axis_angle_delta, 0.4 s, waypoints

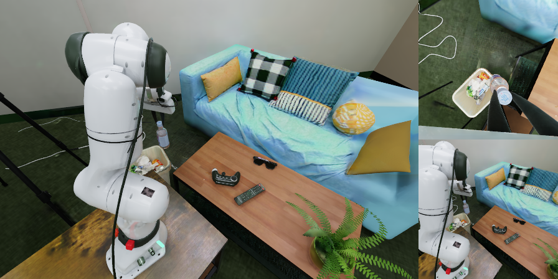R 398 424 183, 1 0 -100, 43 -90 0, 32. Camera -40 -334 873, 54 47 -70, 67 -75 2

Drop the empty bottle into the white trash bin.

position: -1.5 4.5 -5.1; rotation: -0.12 0.52 0.85 1.1; gripper: 0.0
